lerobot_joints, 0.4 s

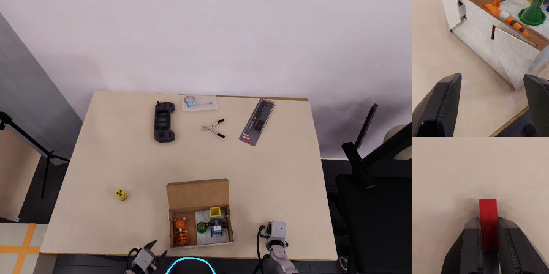R joints 9 -90 21 -19 93 1 -20, 262 -291 23, 73 -5 -68, -7 -100 -1, 13. L joints 48 55 4 -48 -32 1 -7, 161 136 64, 75 -50 -43, -56 -83 -1, 50. Camera 67 -23 1098, 48 1 -87, 5 -100 2
{"right_j1.pos": 9.1, "right_j2.pos": -89.9, "right_j3.pos": 20.7, "right_j4.pos": -19.3, "right_j5.pos": 93.4, "right_j6.pos": 0.7, "right_j7.pos": -20.2, "right_grip.pos": 16, "left_j1.pos": 47.8, "left_j2.pos": 54.7, "left_j3.pos": 3.9, "left_j4.pos": -47.6, "left_j5.pos": -32.0, "left_j6.pos": 0.8, "left_j7.pos": -6.9, "left_grip.pos": 61}

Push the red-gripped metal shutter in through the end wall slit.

{"right_j1.pos": 10.1, "right_j2.pos": -90.4, "right_j3.pos": 20.4, "right_j4.pos": -11.3, "right_j5.pos": 80.7, "right_j6.pos": 1.3, "right_j7.pos": 2.4, "right_grip.pos": 0, "left_j1.pos": 47.8, "left_j2.pos": 54.7, "left_j3.pos": 3.9, "left_j4.pos": -47.6, "left_j5.pos": -32.0, "left_j6.pos": 0.8, "left_j7.pos": -6.9, "left_grip.pos": 61}
